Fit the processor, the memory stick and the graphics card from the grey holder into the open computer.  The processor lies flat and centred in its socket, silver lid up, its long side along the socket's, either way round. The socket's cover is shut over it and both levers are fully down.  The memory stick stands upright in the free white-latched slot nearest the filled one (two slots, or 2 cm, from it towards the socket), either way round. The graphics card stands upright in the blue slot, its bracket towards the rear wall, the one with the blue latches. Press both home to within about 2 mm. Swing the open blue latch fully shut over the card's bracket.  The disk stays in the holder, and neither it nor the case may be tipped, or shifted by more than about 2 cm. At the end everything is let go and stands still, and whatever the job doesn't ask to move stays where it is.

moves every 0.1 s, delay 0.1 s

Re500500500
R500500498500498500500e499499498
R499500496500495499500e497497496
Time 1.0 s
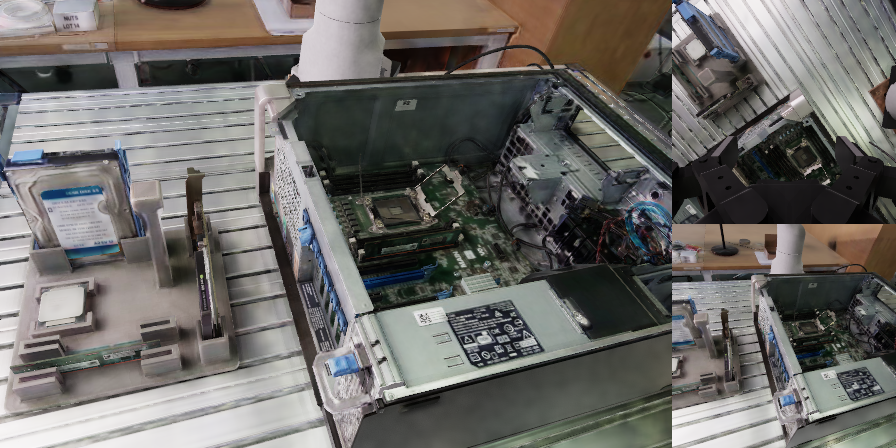C545 R491533374498600498531502595085e530455489

R498500492500492498500e494496492
R497501489500489497500e491493488
R496502484500486496500e488491483
R496504480500483495500e484488478
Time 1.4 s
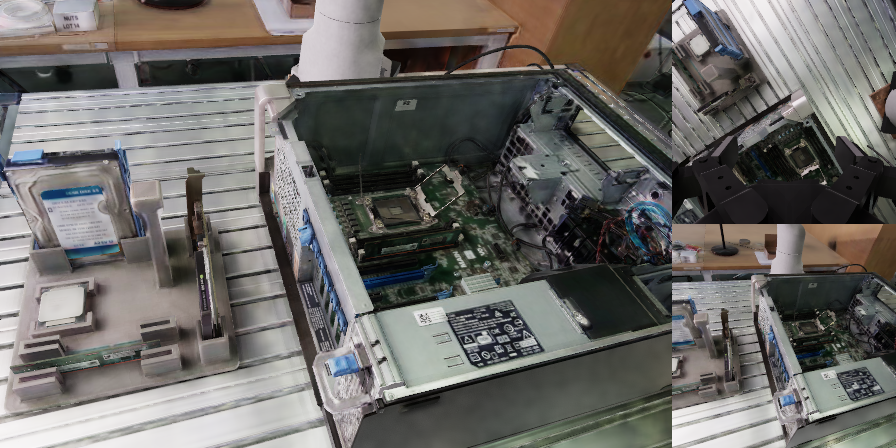C545 R490532373498600498524503597085e530455488

R495506475500481494500e481486473
R495508472500478493500e479485469
R495509469499477493500e477484465
R493510467499475493500e477485462
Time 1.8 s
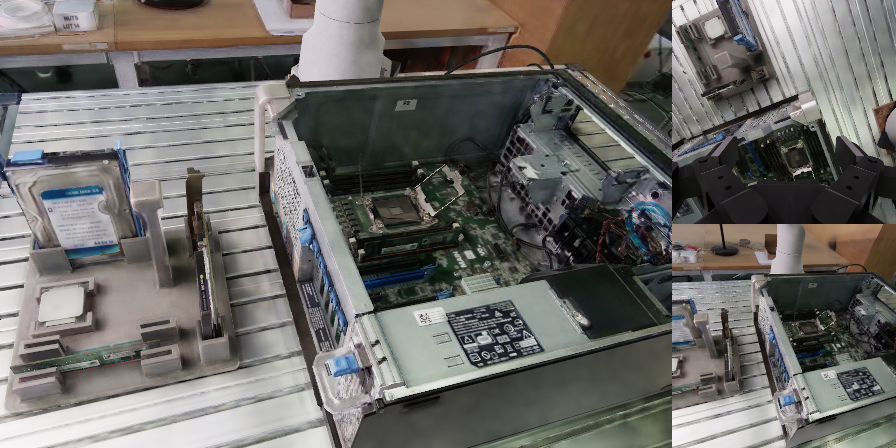C545 R488533369501600497506503600085e527453484

R492510466499474493500e477485460
R490512465499473493500e477486457
R488513464498472494500e477487455
R486515462498471495500e477489453
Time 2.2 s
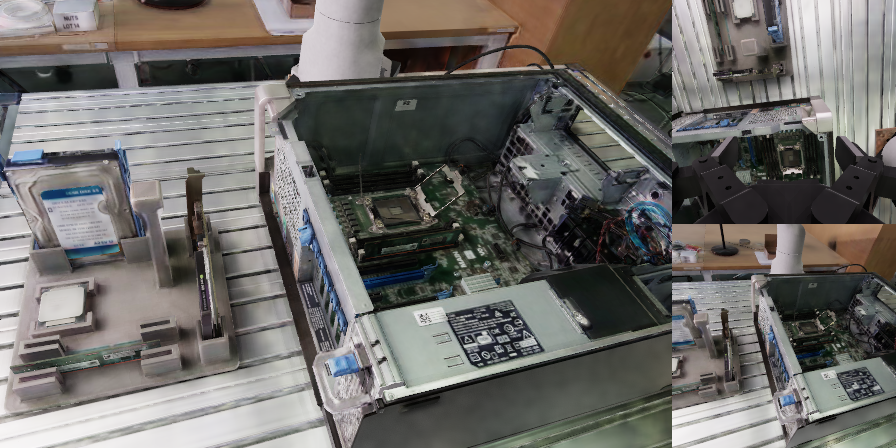C545 R485535361506600496480505598085e522449476

R484517462498470495500e477491451
R483519462498469496500e478492449
R480521462497469496500e479494448
R479523462497469497500e481496447
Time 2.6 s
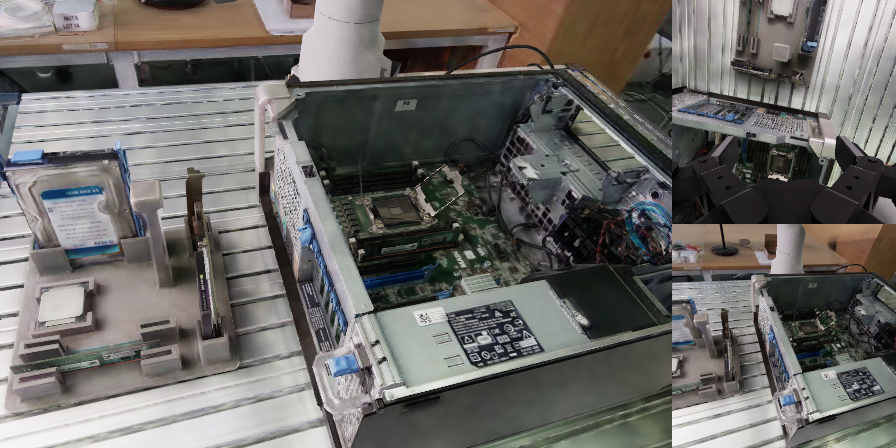C545 R480538353510599496451509587085e516447465

R477524462497469498500e482499447
R476526463497469499500e484501446
R475527464497469499500e485503446
R474528465497470500500e487505447
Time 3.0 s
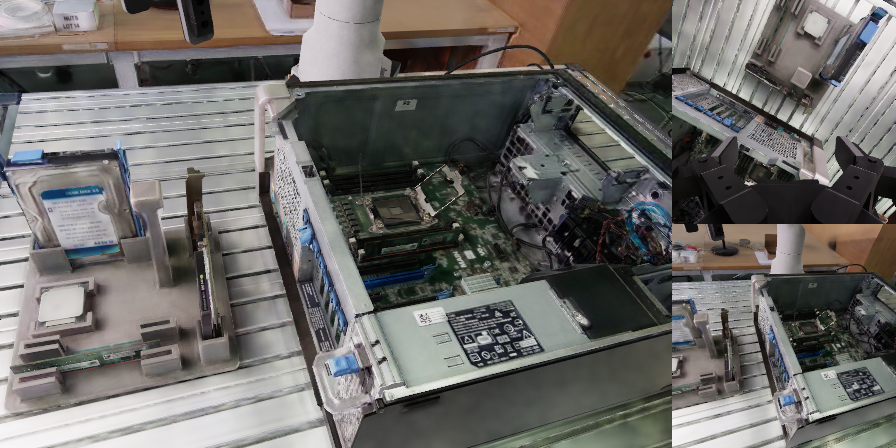C545 R474544344512599496427512567085e512446453

R473528466497470501500e489507447
R472528468498470502500e491509449
R472528469498470503500e492510450
R470528472498471503500e493512452
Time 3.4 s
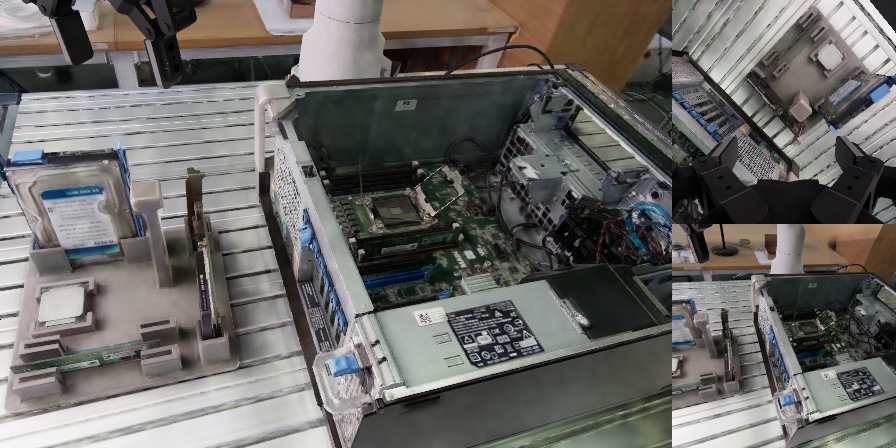C545 R466551337511599497409512541085e509448440

R470528474498473503500e494513453
R470527476499474503500e496514455
R473525476499475504500e498514457
R475524476500475505500e499515460
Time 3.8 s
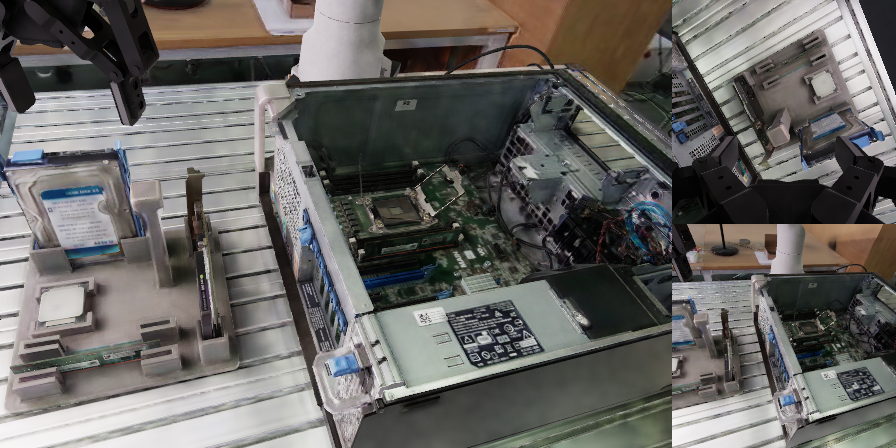C545 R458558331508600498401509514085e508450430

R477523478500477505500e500515462
R478521480500479504500e500515465
R479519482500481504500e501514468
R481517484500483504500e501513471
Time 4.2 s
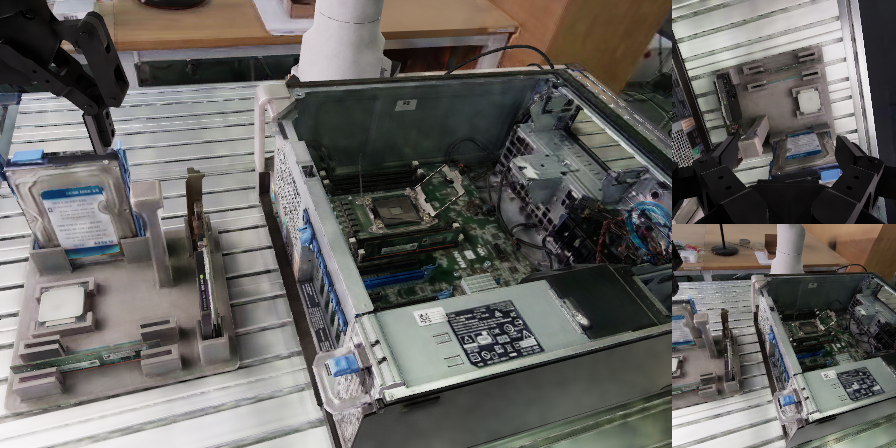C545 R452563327504600499401504491085e507453421

R483515485500485503500e502512475
R486513487500487503500e502511478
R489511489500490502500e502510481
R492509491500493501500e502508485
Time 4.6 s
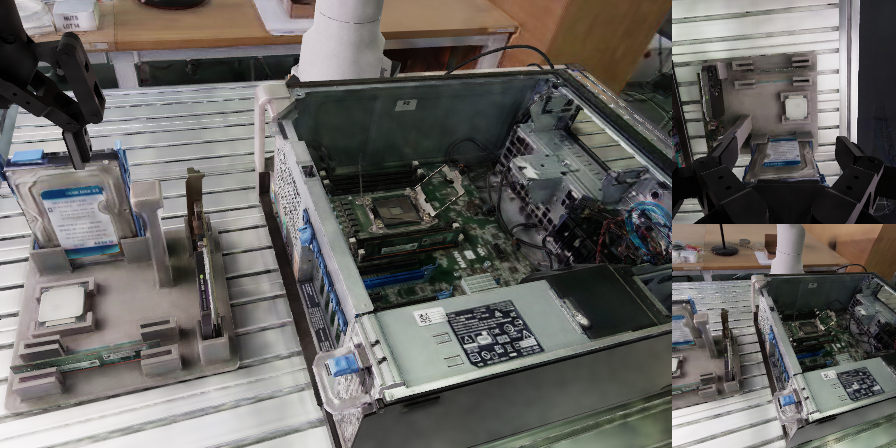C545 R447566324501600500403501476085e507456416

R495507492500496501500e502506488
R496506494
R497505494
R497505495
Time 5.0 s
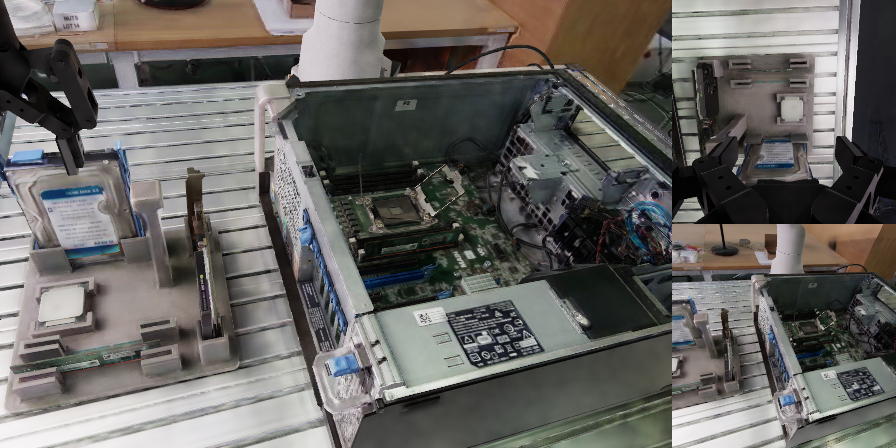C545 R446567324500600500404500473085e508457414

R497505495
R498506496
R498505497
R499503498
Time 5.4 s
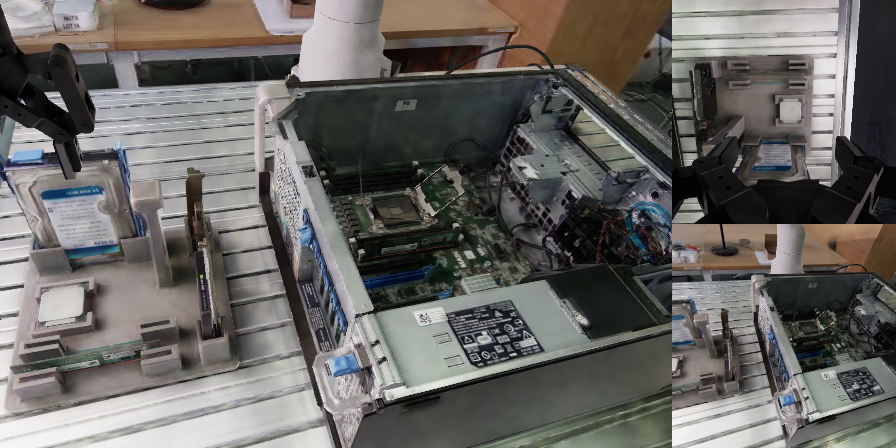C545 R446568323500600500404500472085e508457413

hold
hold
R500498501
R501498501
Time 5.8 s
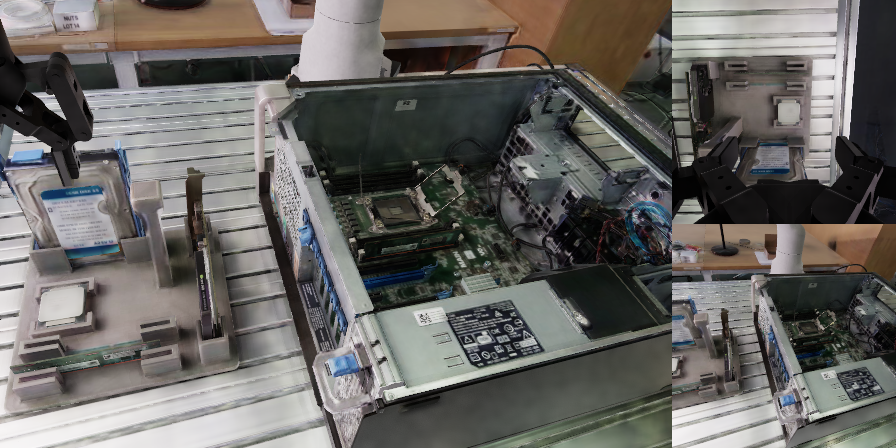C545 R445569322499600500404499472085e508458412

R501499501
R502499501
R502499501
R502499501
R502499501
R502499501
R502499501
R502499502
R502499502
R502499502
R502499502
R501499502
R501499502
R501499502
R500514503503500500472
R498529505505500501472
R497535506506500501473
R493546504508500503488
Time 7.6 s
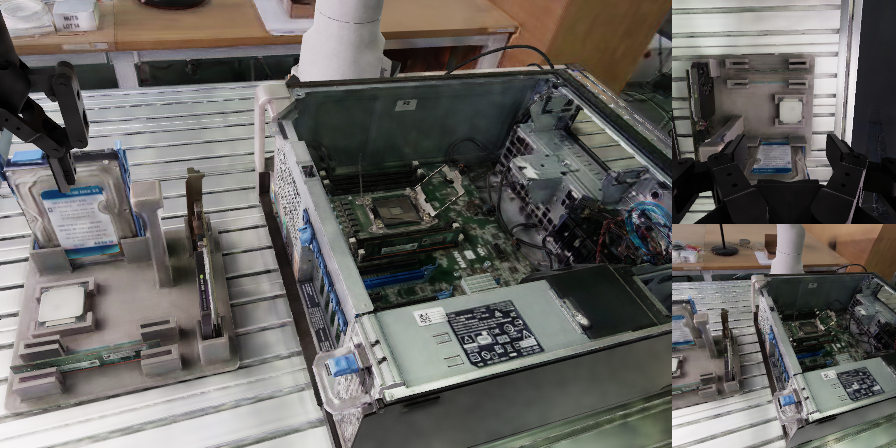C545 R446571323500600502404500472063e508458411

R490552502509499504500
R488549499508499504500
R487551497507500504500
R486549495506500504500
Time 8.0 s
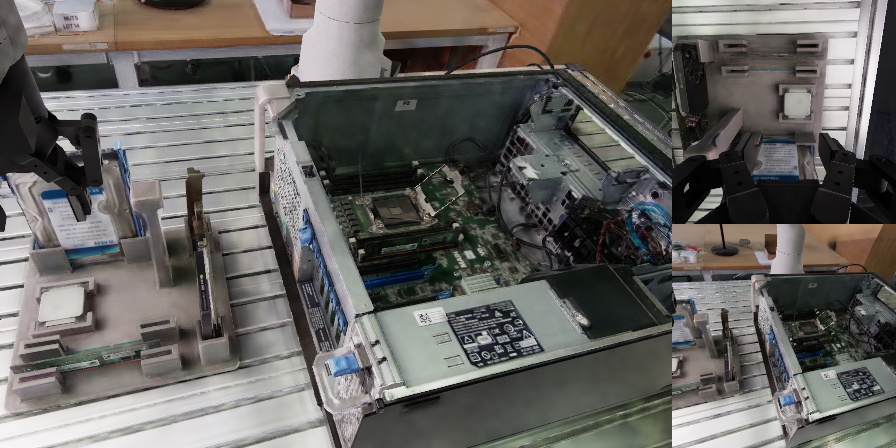C545 R447582327499600510404502471057e508462406

R486546493505500504500
R486535492503500503500
R487531491502501503500
R488527490
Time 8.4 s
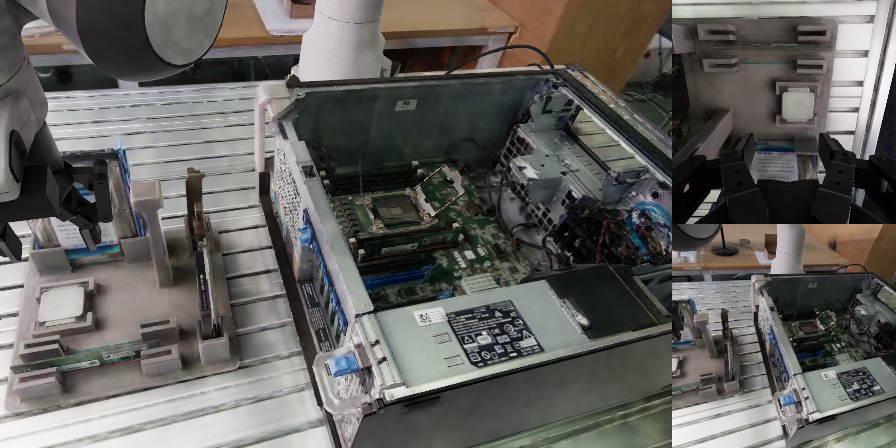C545 R446592328497599515404501471057e509467400

R489526490
R490525491
R490524491
R490522492
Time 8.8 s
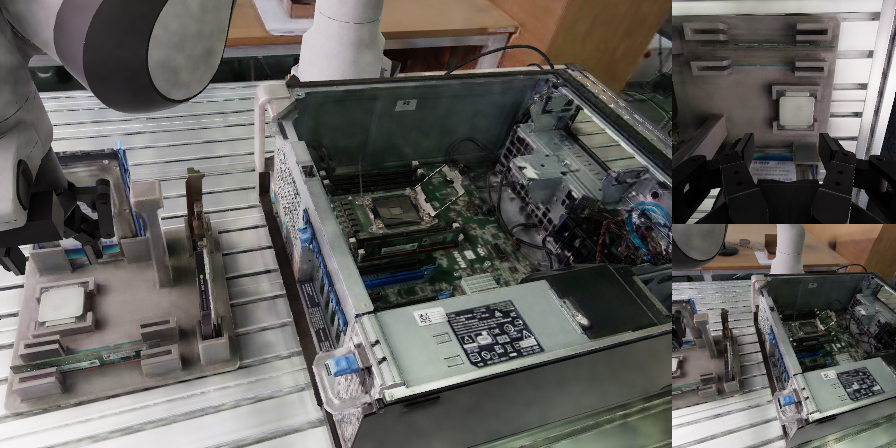C545 R445598328496599515404501471057e508470396

R490521492
R490521492
R491521491
R491518491
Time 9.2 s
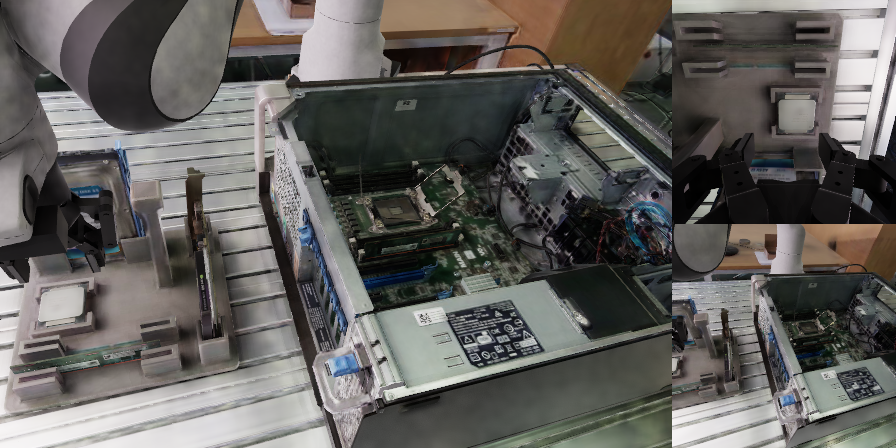C545 R445601328496599516404501471057e508471395

R491515491
R491513492
R491512492
R491511493
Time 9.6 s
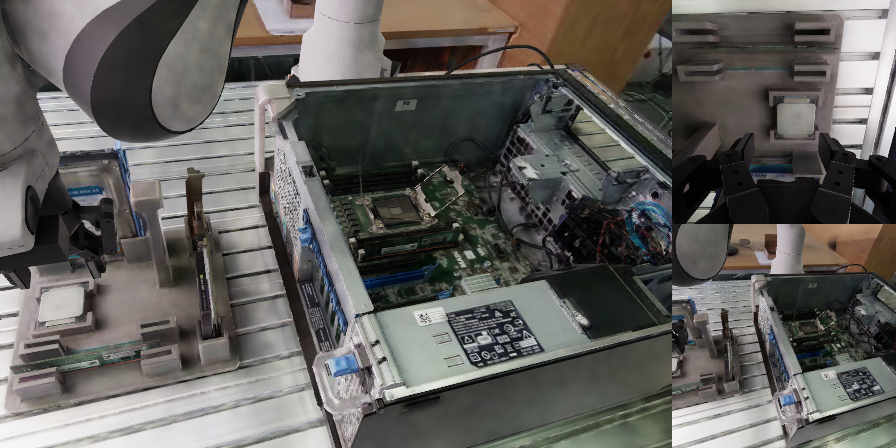C545 R445603327496599515404500472057e508473394

R494508495
R497505497
hold
R501498500
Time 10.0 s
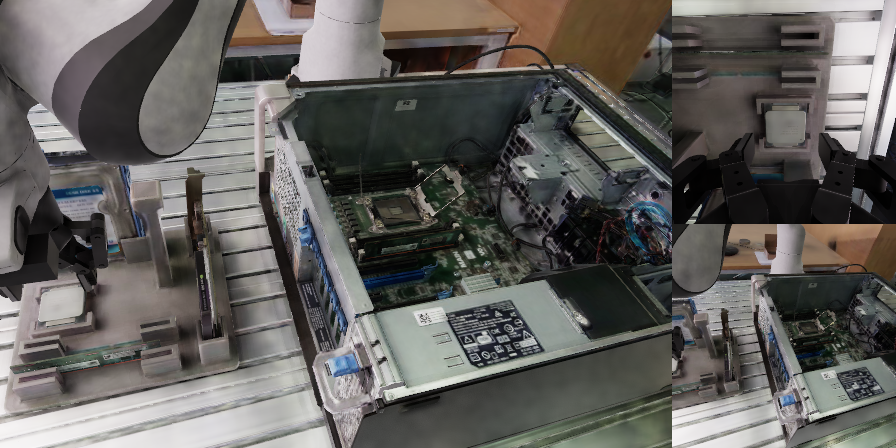C545 R443606325495599516404500472057e506475392

R502496501
R501496502
R502497502
R502497502
R502497502
R502497502
R502497502
R502497502
R502497502
R502498503
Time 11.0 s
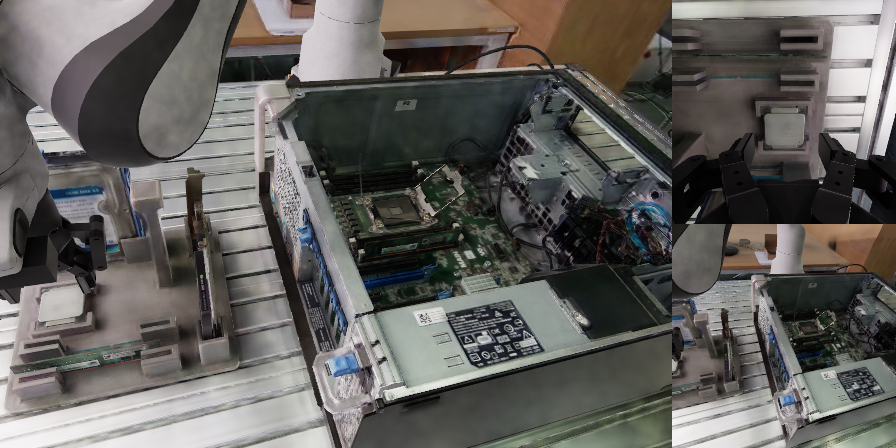C545 R442605325495599515404499472057e506476391

R502499503
R502500504
R501500503
R501500502
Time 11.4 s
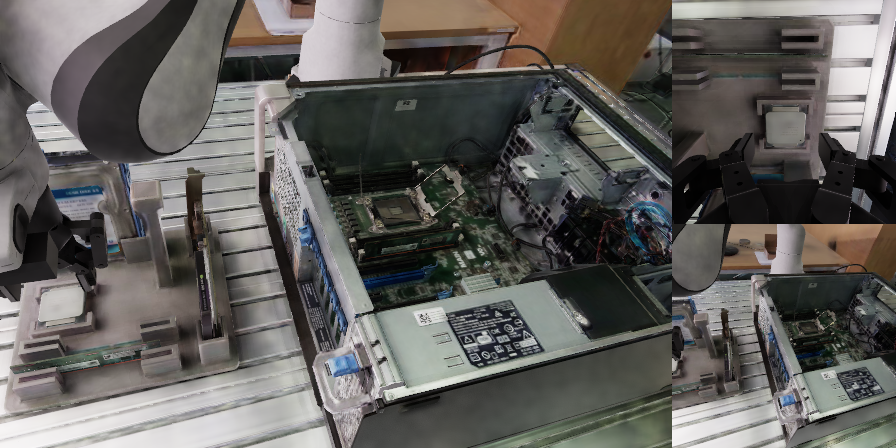C545 R443605325495599515404500472057e506475392

hold
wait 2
R500506499
R500511499
R500515499
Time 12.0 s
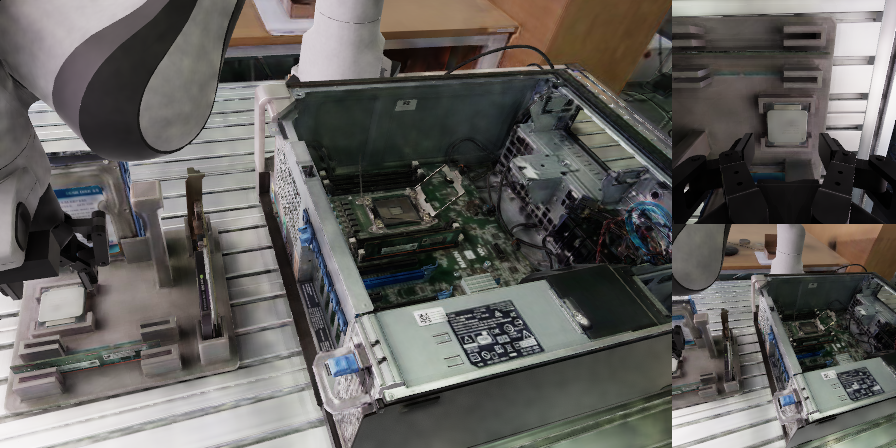C545 R443605326496599515404500472057e506475392

R499517498
R498516496
R497517495
R496519495
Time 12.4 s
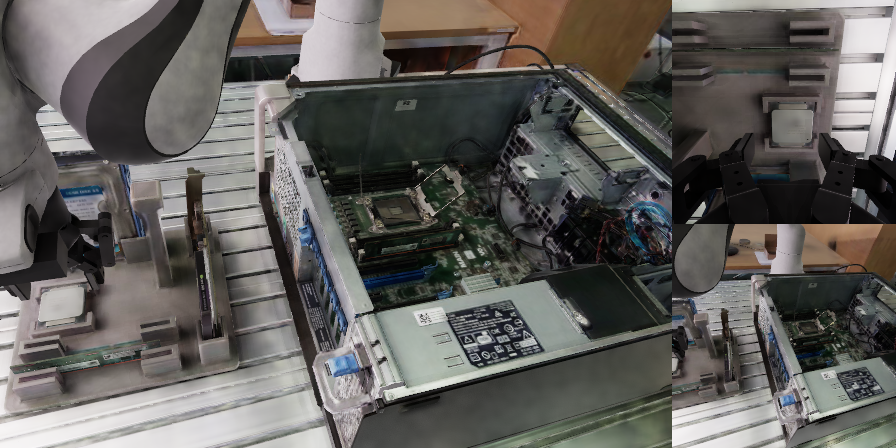C545 R444607327496599515404501472057e507475392

R495520495
R495519495
R494518495
R494517494
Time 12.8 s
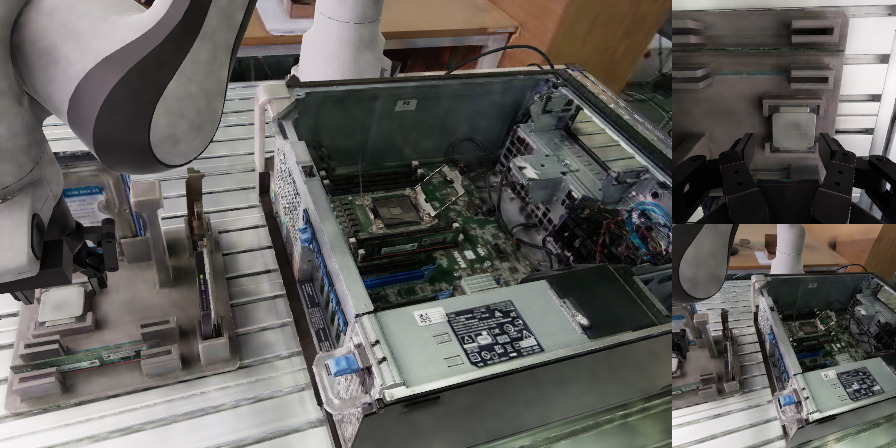C545 R444609327496599516404501472057e507476391

R494515494
R494513494
R494512493
R494512493
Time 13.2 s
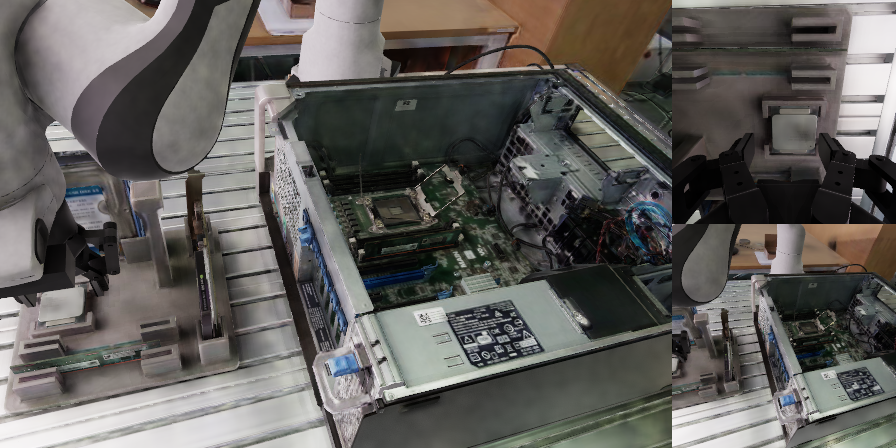C545 R444610327496599516404500472057e507477391

R494512493
R495511494
R495508495
R496504495
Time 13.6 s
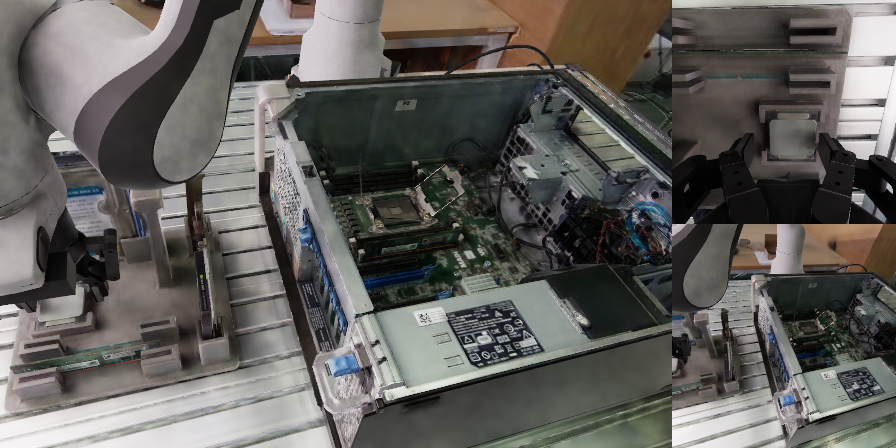C545 R444612326495599515404500472057e506478390

R497500496
R499498498
R501497500
R502497501
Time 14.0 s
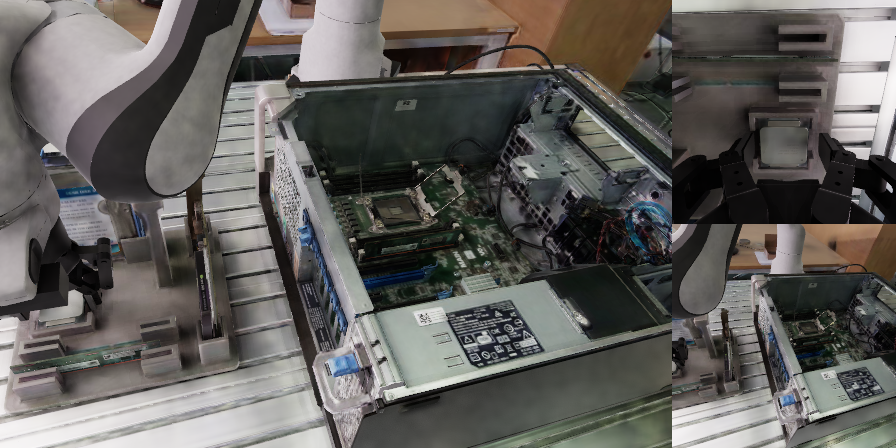C545 R442613325495599515404499472057e505480388

R503498502
R503498502
R503498502
R502498502
R502498502
R502498502
R502498502
R501498502
R501498501
R501498501
R501498501
R501498501
R501498501
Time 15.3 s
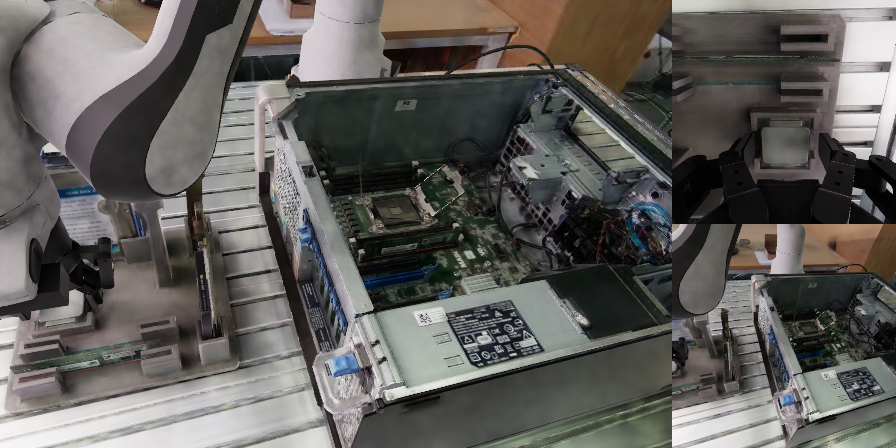C545 R443613325495599515404500472057e505480388

R501499502
R501499502
R501500502500501500460
R500500502500501500460
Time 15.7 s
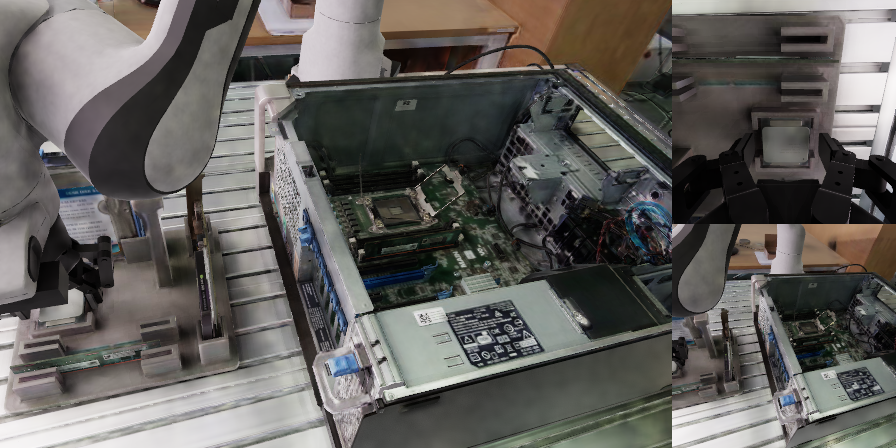C545 R443613325495599515404500472057e505479389

R500500501500501500460
R500500501500500500460
R500501501500500500460
R500501500500500500460
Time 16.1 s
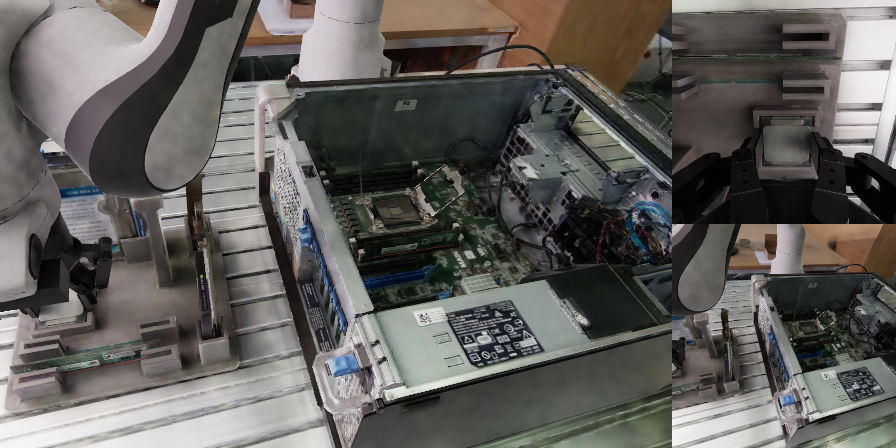C545 R443613325496599515404500472042e506479389

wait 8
R499495499
R499489499
R499465499
R499443500
R501424501
R503413502
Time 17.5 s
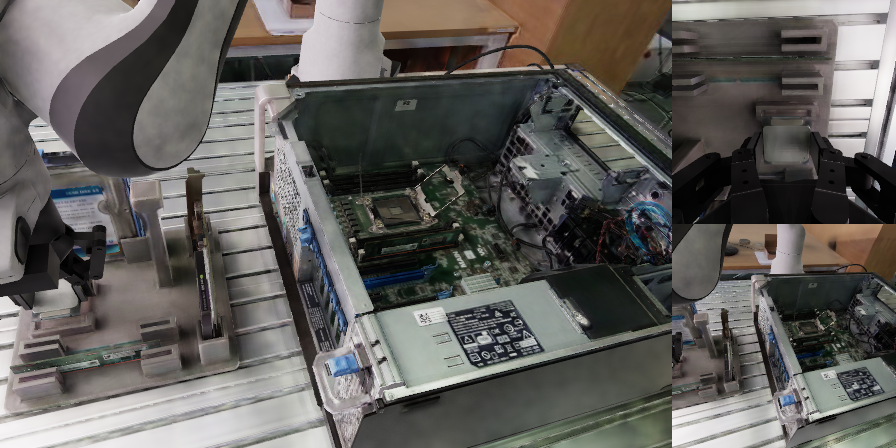C545 R443605325497599514404501473042e506476392

R514417504500506502490
R524426506500513503490
R537438507501520504490
R545446508501523505490
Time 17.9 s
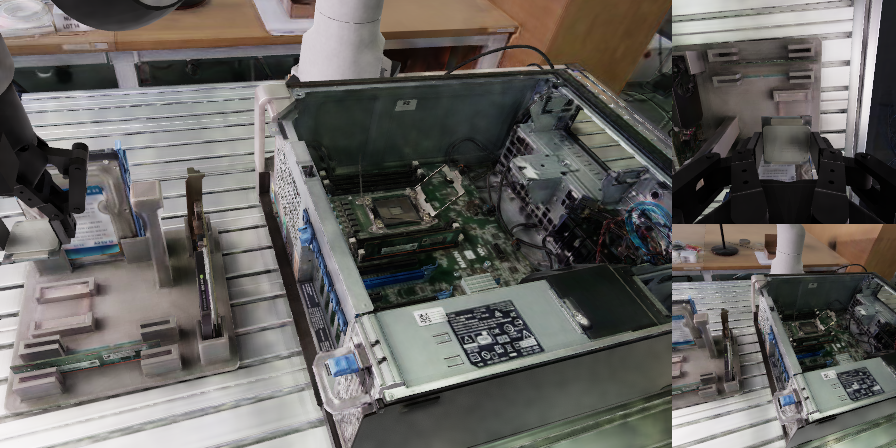C545 R447581323499599512402502479042e509464403

R550453511501526505490
R551457514500527505490
R546466520500525505490
R542473525500523504490
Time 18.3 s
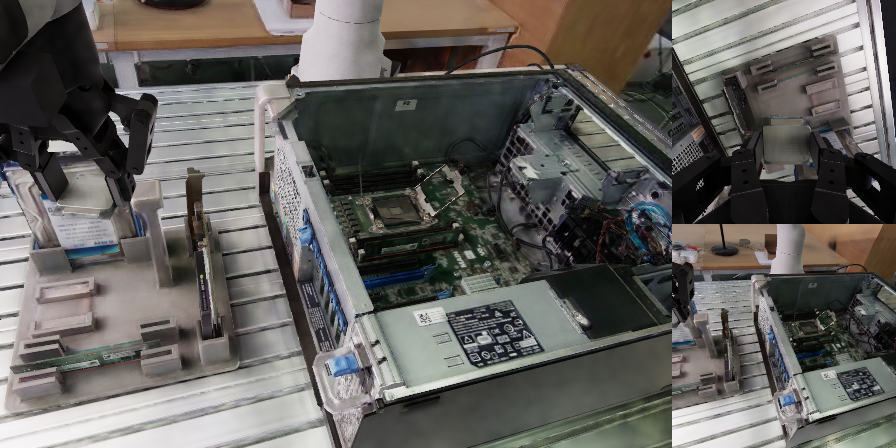C545 R463567324501599511400500504042e513457414

R534480526500520504490
R531487529500519504490
R531491531499519504490
R531493531499519504490
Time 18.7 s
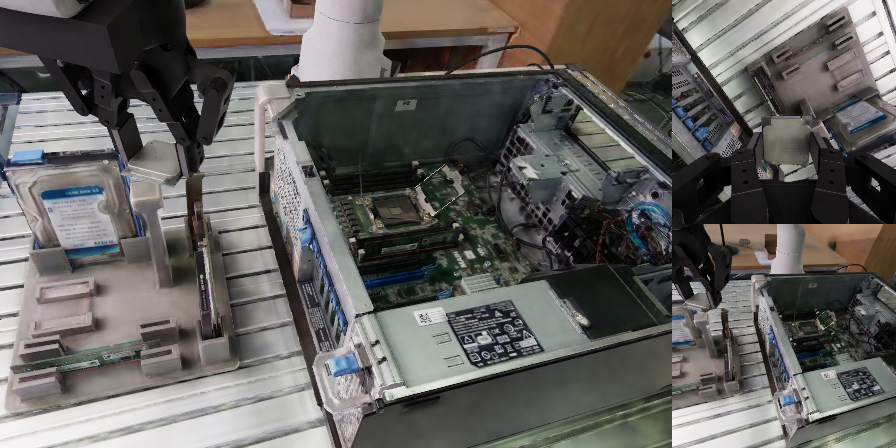C545 R476562330502599511403499525042e513451426

R533494531497519504490
R535494530497519505490
R535493528496518505490
R536493527496518505490
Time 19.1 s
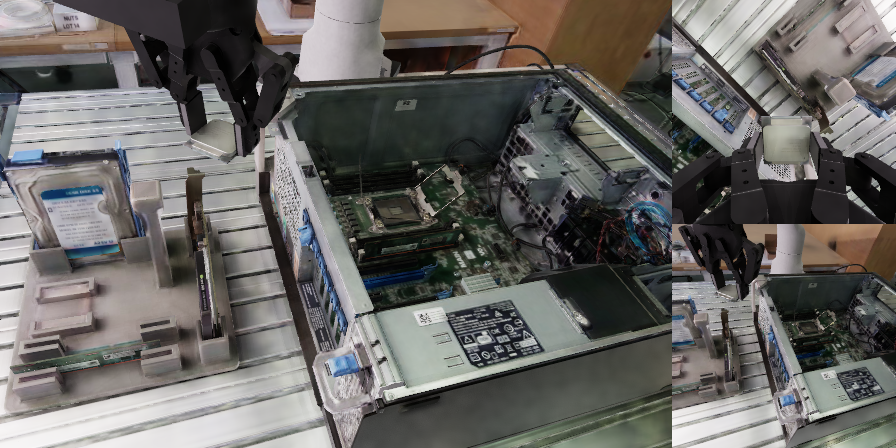C545 R487562339503599511410498543042e511448437

R536493527495519504490
R534493526495519504490
R534494527495519505490
R533494527495519505490
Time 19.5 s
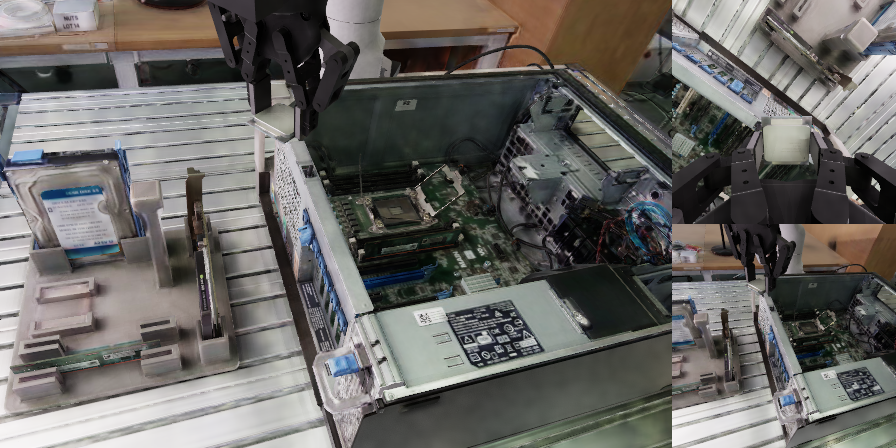C545 R500562347504599510419498559042e508447449

R531494525495519505490
R530498524495519505490
R529501524495520505490
R526504522495519505490
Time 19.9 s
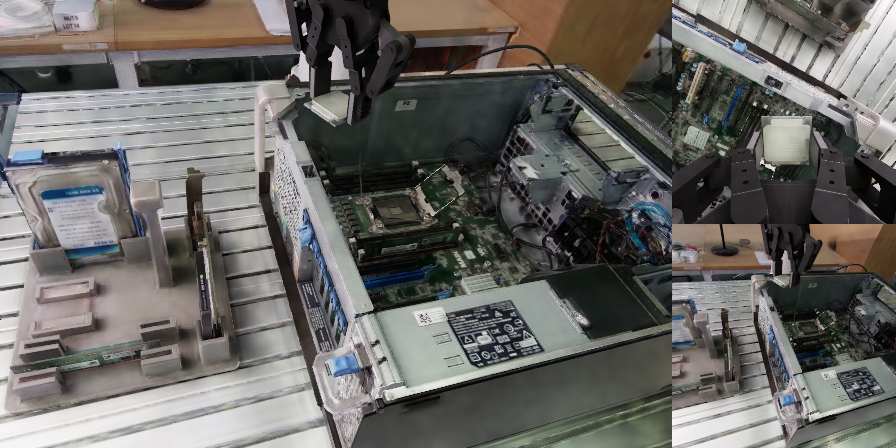C545 R513562355504600508431497572042e507447459

R525509520495520505490
R526512519495520505490
R525514517495520505490
R526518516495520504490
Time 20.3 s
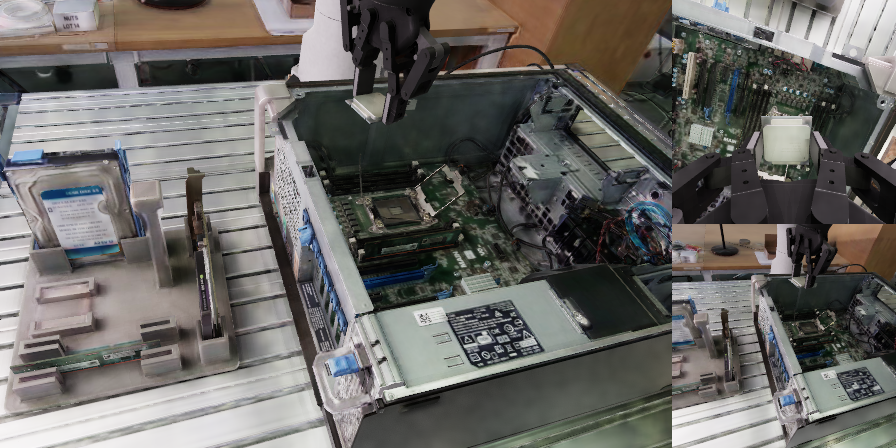C545 R523566363503600506445497584042e507448464

R526521514495521503490
R525521512496520502490
R521528510496516502490
R517533507497512501490
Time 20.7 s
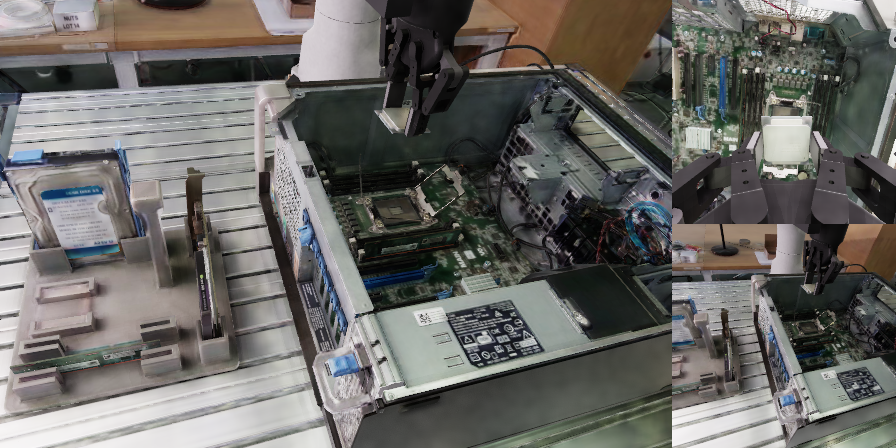C545 R532573369501600503461498592042e509448465

R514538504497509501490
R509532499499507501490
R506531496500505501490
R504529493500504501490
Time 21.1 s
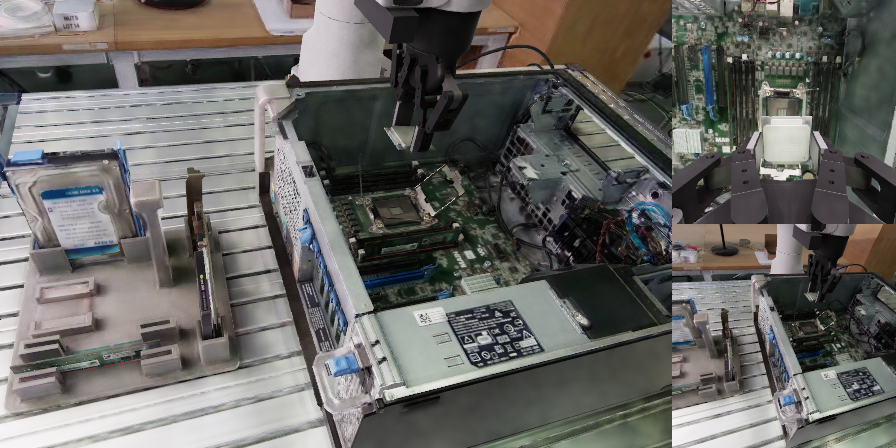C545 R536582373501600500468500595042e511447462

R504527491500503501490
R504525492500503501490
R505522492500503501490
R505519492
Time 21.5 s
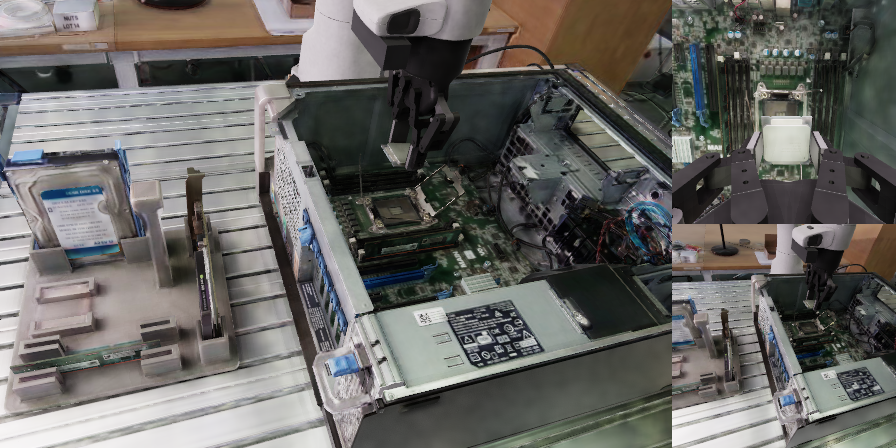C545 R536588373501600500469500595042e514446455

R506517492
R506515493
R506515493
R506515493
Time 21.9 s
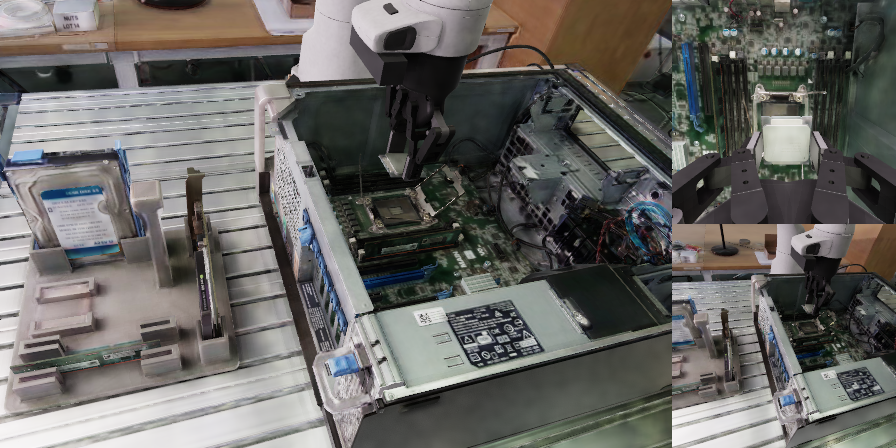C545 R536592373501600501469500595042e515446451

R506512493
R506510493
R506507493
R506505493
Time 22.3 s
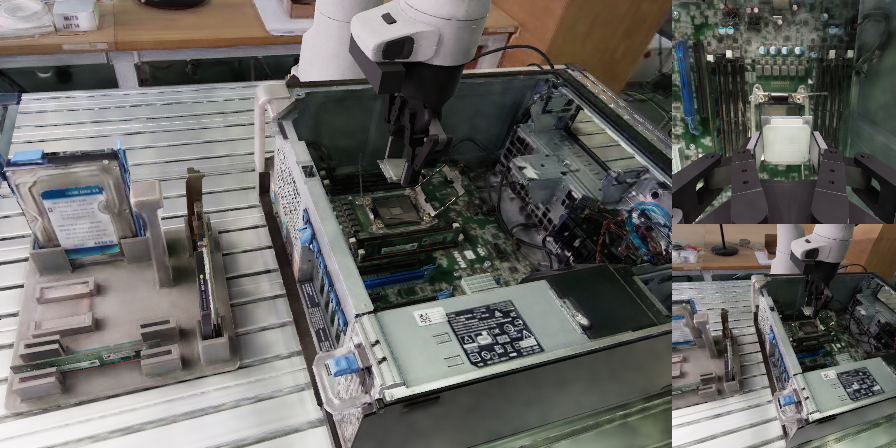C545 R536594373500600501470499595042e516446448

R506505492
R506505492
R505504493
R504504494
